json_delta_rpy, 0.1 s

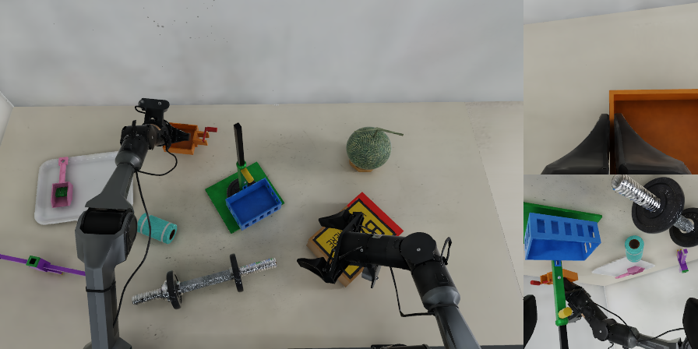R 232 -127 216, 29 75 -60, -85 49 20, 103. L 610 248 56, 56 -8 -82, -14 -99 0, 3. Camera -2 -7 1046, 43 -1 -90, -2 -100 0

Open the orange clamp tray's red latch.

{"right": {"position": {"x": 3.4, "y": -0.3, "z": -6.8}, "rotation": {"roll": -1.8, "pitch": -1.0, "yaw": 0.0}, "grip": 1.00}, "left": {"position": {"x": -12.7, "y": -0.7, "z": 3.3}, "rotation": {"roll": 0.2, "pitch": 1.9, "yaw": 0.6}, "grip": 0.00}}
